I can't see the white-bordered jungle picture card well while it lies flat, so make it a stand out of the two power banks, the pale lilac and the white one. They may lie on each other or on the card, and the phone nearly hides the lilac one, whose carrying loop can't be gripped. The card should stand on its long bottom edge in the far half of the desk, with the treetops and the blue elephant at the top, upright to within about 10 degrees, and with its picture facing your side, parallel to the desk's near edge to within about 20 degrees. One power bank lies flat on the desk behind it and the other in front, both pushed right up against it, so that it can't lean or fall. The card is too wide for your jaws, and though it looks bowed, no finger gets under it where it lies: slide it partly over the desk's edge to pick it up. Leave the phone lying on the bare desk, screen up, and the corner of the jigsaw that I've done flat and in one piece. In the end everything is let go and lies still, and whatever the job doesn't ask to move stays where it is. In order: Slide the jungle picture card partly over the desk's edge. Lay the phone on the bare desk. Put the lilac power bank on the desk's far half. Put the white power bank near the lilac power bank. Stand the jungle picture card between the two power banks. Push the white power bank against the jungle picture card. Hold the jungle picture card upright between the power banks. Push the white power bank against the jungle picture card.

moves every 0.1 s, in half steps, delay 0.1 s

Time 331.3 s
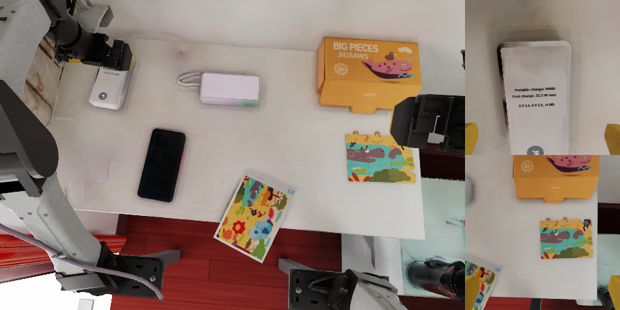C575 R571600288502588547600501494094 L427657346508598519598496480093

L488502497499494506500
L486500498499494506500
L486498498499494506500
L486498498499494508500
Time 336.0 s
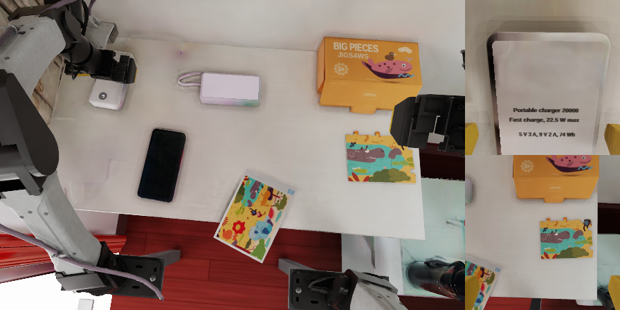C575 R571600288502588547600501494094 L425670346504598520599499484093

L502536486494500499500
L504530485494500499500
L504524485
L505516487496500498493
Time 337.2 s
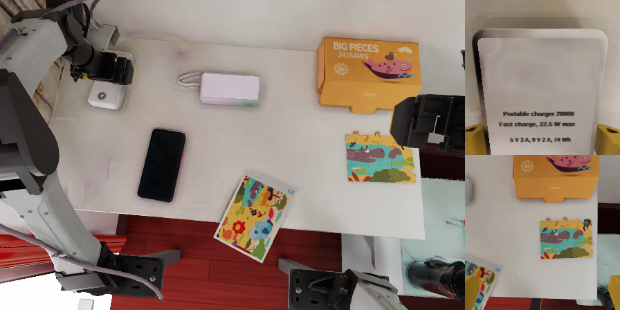C575 R571600288502588547600501494094 L425671345504598520599499484074

L501512490498500500493
L501512490
L501512490
L501512490
L501512490
L503512490
R491502493502498496500 L500492498500500500490
R480506488503496492500 L497472506502500502490
R463514476504492483500 L513454507504508500490
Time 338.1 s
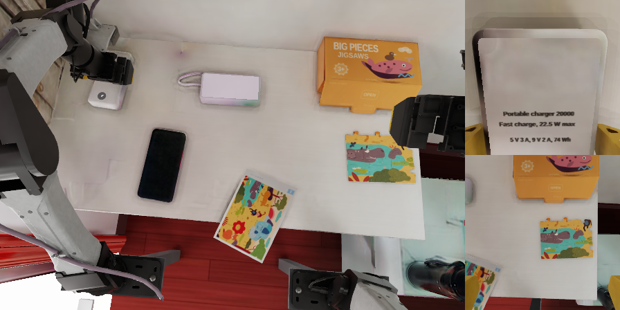C575 R571601288502588547600500495094 L425671345504598520599499484074

R450518470503488477500 L529438509506516499490
R443524465505486473500 L547432502508524497490
R445528464504488469500 L556426497510530497490
R466524472503494473500 L555428501514528496490
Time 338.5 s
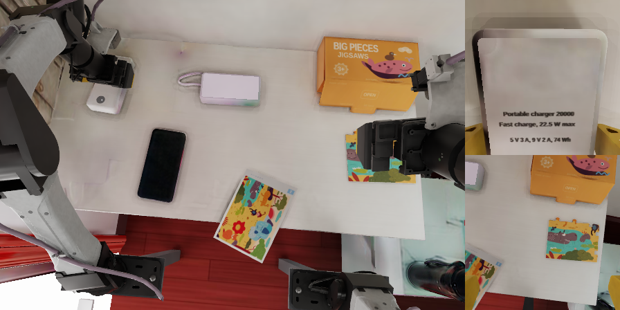C575 R559604283504586550599490509094 L427670341505599513598497481074

R471524473507496473500 L566426496515536494490
R464530472508494469500 L576432483513542494490
R475524475507496475500 L568444480509538495490
R481524474511498473500 L576446475509542493490
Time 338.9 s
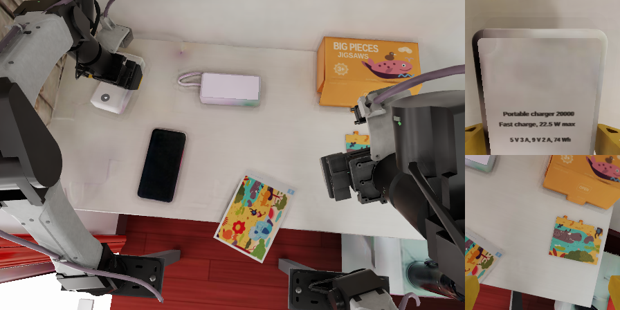C575 R549608278509585553595477521094 L434664339507599513594498467074

R474530471513494470500 L579446474509544493490
R481524476511496474500 L566448478509538493490
R483526478513496474500 L574444477511540491490
R477532473516490470500 L579442472511544491490
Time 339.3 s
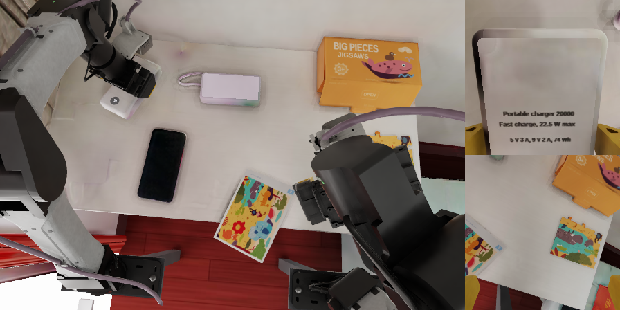C575 R542613273513582556589465530094 L443661335510599511587497452074

R485526480513494476500 L566450476511536491490
R484524484517496476500 L572450475511540491490
R474530483519490472500 L575452471511542491490
R474532485515490474500 L567456472509538491490
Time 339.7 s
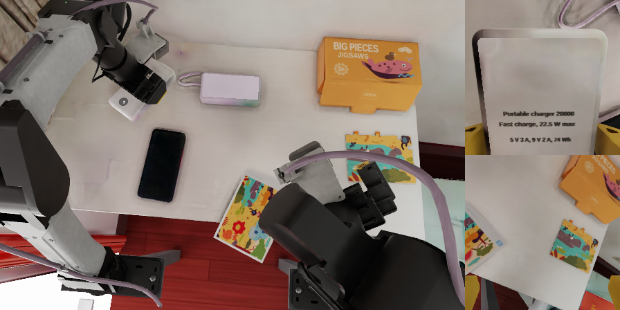C575 R535619267516577561580453538094 L451657331513599510578496438074

R472530483519490476500 L577454467509542491490
R467530474523486475500 L582454464509546491490
R478520483520490483500 L565458470509538491490
R476522483524490485500 L571460469509540489490
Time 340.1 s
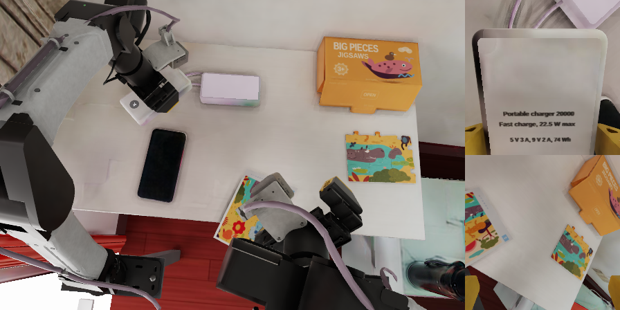C575 R528625262519572567566440546094 L461654326515599508566496425074

R471526473526484481500 L574464465509542489490
R477524479522486483500 L561466468507536491490
R475526479524486485500 L572468463507540489490
R470528471526482483500 L578470460507544489490
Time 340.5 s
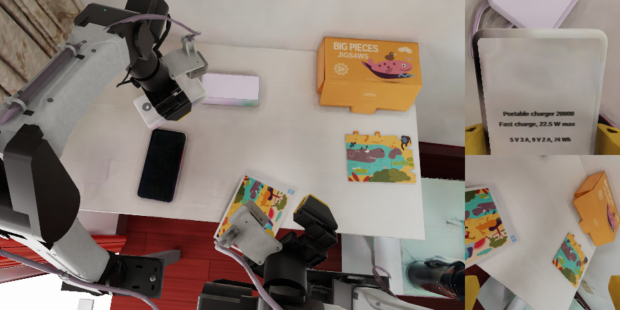C575 R523631257518566573554431548094 L469653322517598506552496415074

R467536462528476479500 L588488459505550489490
R469536461528476481500 L591504457501552492490
R479522476523484491500 L571506467499540492490
R479524472523482489500 L571514467499542492490
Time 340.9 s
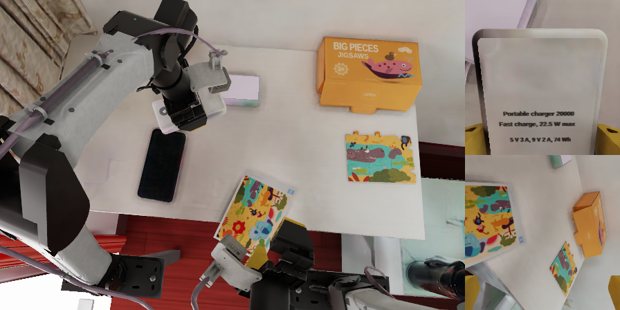C575 R517638249515556581536421548094 L480654317518598503533496406074

R478528464524476485500 L577524467499544492490
R478540454528470479500 L588538461497550494490
R482540454528470481500 L591544457495554495490
R491524473521480489500 L566534466495540495490
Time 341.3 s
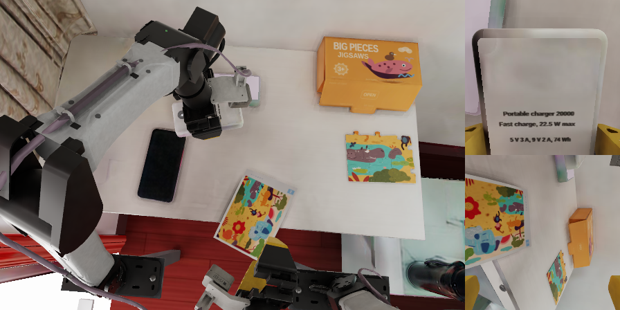C575 R514644241509547588519413545094 L490657312518598500514497401074

R495522474519482492500 L553534473497534492490
R495524474519480492500 L548534478499530492490
R497526474519480488500 L542538477495526495490
R500526482515484492500 L533540474494522497490
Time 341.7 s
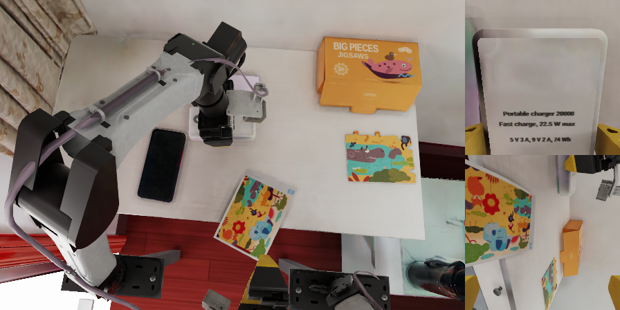C575 R512649236503539592507408538094 L496663310518598497499498400074

R500524486511486495500 L526536479495516495490
R503524488511488495500 L520528485497512494490
R503518492509490495500 L518522486497510494490
R503516496508494497500 L516520486497510494490
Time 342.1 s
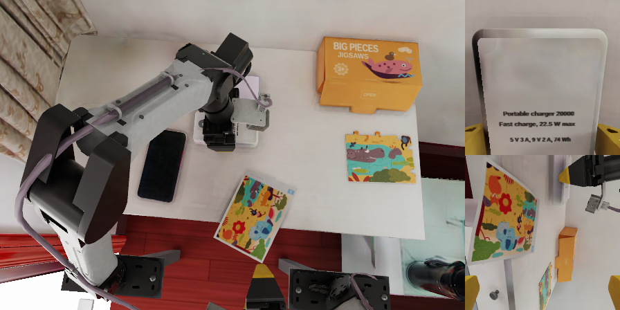C575 R512653232498534594500406534094 L498667309518598496494497400074

R502516500506496499500 L515518488497508494490
R502518500506496499500 L513518488498508496490
R504516502506496497500 L513516488498506496490
R502512502504496500500 L511512491498504496490
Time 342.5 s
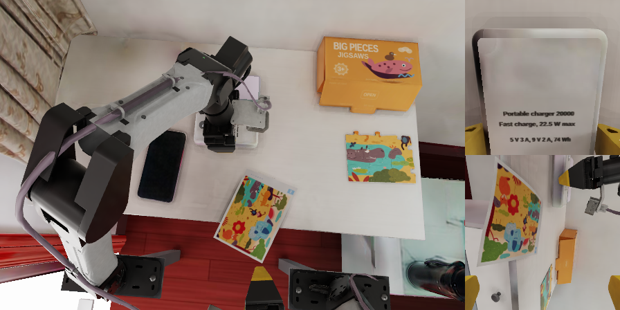C575 R512656232496533594499405533094 L498669309518598497494498400074

R500510502 L509508493500504496490
R500506502 L509506495
R502504504504496500500 L507506493
R502502504 L509504493
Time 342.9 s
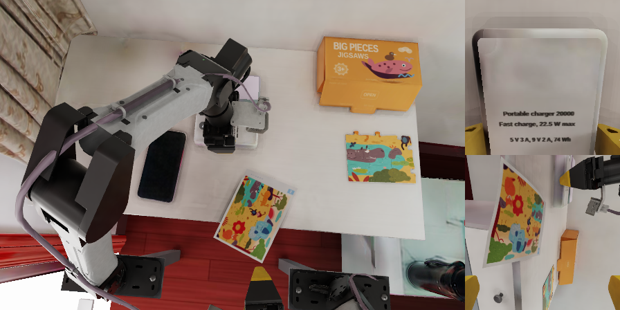C575 R512657231496533594499406533094 L498670309518598497494498400074

R502502504506496499500 L511502493
R500500502504496500500 L511502493
L511500495
L511502495
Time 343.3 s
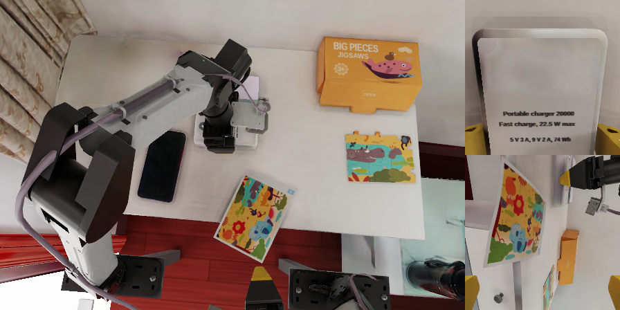C575 R512657231496533594499406533094 L498671309518598497494498400074

L511500495
L511500495
L511500495
L511500495
L511502495
L509502495
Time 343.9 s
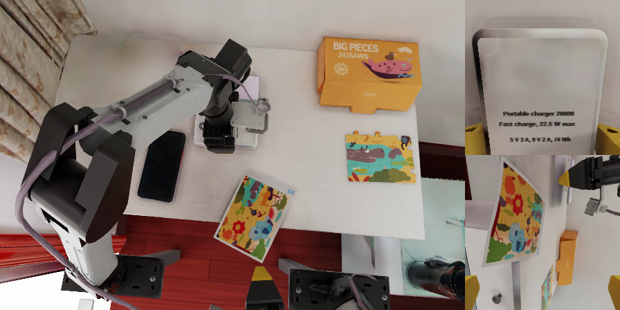C575 R512657232495532595499405532094 L498671309518598497494498400074

L509500495
L509500493
L507502493
L509502493
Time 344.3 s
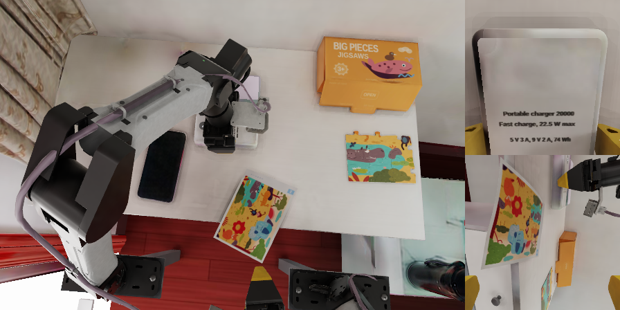C575 R512657232495531595499405531094 L498671309518598498494499400074

R496508497504500502500 L513502490498506496514
R489518493506500503500 L516502486497506494513
R485538490513500507500 L524478495501506492509
R482552484515500510500 L527456503505506489500
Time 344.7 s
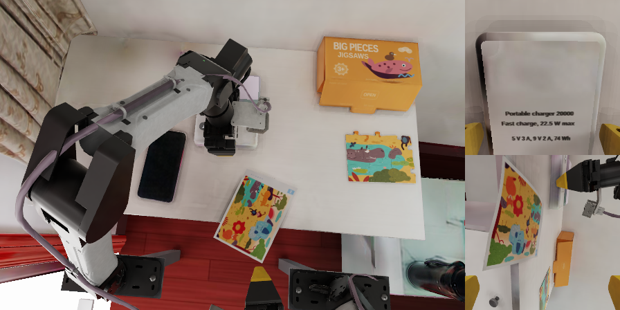C575 R512659232495527596497404527094 L499671309519598498494499400086

R484558498518502512495 L523434507505506489500
R488554514516506514495 L521416508507506489500
R497542539515504510487 L517402506507502489500
R505530558515504504489 L511398505507498489500
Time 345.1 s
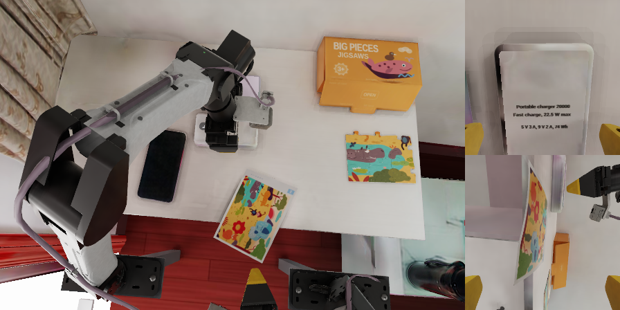C575 R511669233494516599498401516087 L500664310520598498493499400086

R505522562512502503484 L492416497505488491500
R501520556510500501488 L473438489501480494500
R492516547506498499484 L461454493503468494500
R491510543504498498484 L449468498507458493500
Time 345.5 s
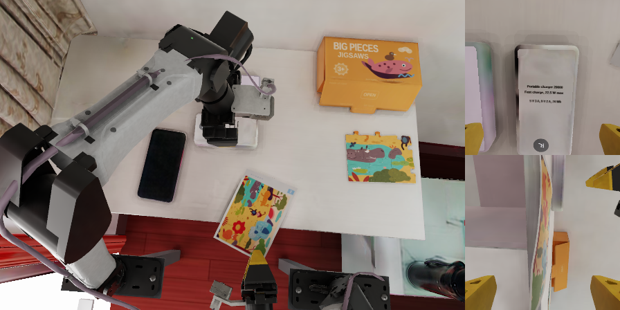C575 R512674242496510599500400510065 L499652310523597502498503400086

R488500538502498500484 L449484492507454491500
R486494536500498500484 L448490488505452491500
R487494526500498500484 L446496484503450492500
R490494519500498498490 L446498484501450492500
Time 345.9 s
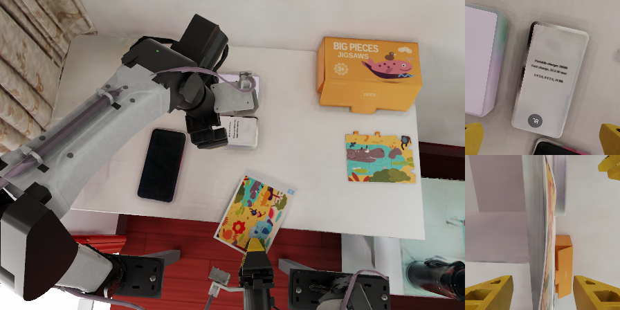C575 R512675248495509599502400509039 L492649309527595512519507402086

R491496509 L444494487503448492500
R495496505500500498500 L442490487505446489500
R496496500500500498492 L442488489507446489500
R498498500500500498492 L442490487507446489500
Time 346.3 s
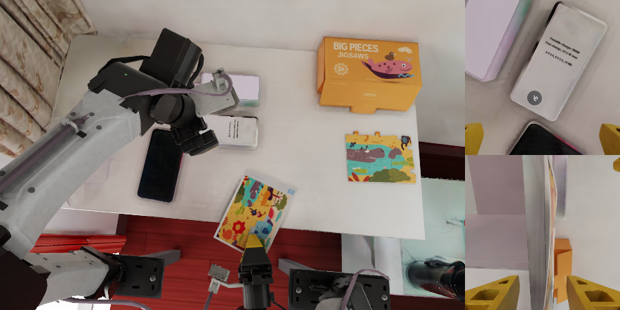C575 R511676249493509599501400509031 L483647307529593523543509410086

R500498500500502498484 L442492487507448489500
R500498502500502498484 L442494487507448489500
R500498502500502498488 L442496489507448489500
R500498502500502498491 L444496489507450489500
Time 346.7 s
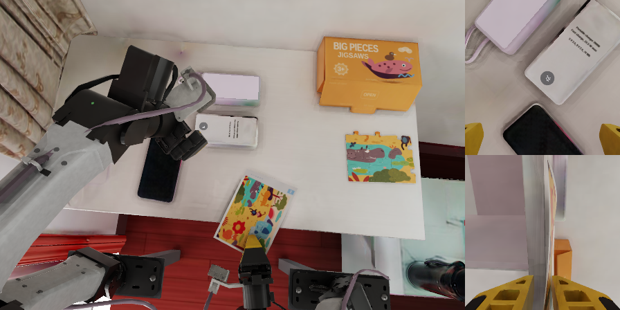C575 R511676249493508599501400509009 L475645305528589535564510424086

R502498502500504498494 L442498489505450489500
L442498489507450489500
R502504500496506500500 L442500489507450489500
R502504500496506502500 L444500487507450489500
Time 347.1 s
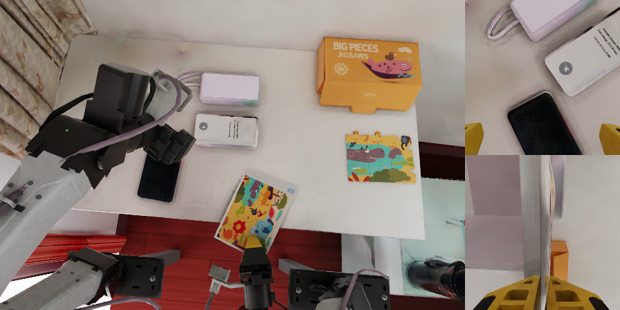C575 R511675250492507599499400507002 L468643303525586546581508442086

R502504502496506500500 L442502489507450489500
R502502502496506500498 L442502489507450489500
R502502500496506502498 L457504493505464493500
R500502500496508502499 L461506493503466494500
